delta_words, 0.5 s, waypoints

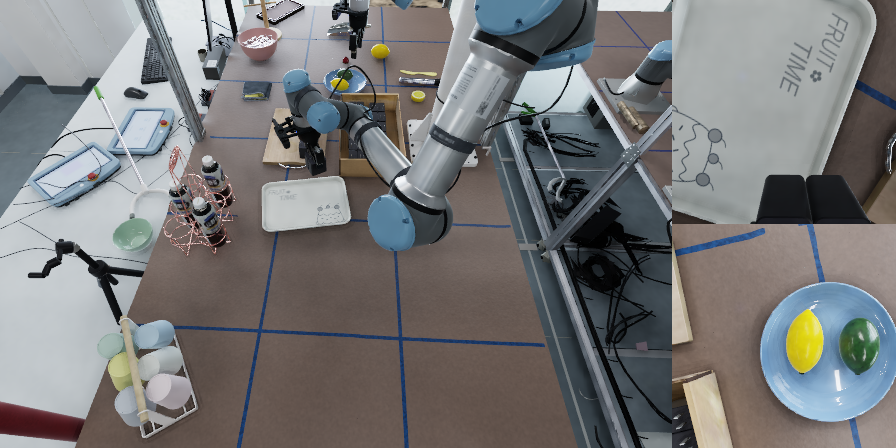R 82 806 1434, -1 100 -1, 29 1 96, 87. L -73 868 874, 11 99 5, -43 0 90, 65. Camera 1008, 0 82 57, 100 0 0

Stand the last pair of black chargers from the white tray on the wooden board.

R right 0 open 1 L left 11 up 1 away 202 ccw 30 close 40
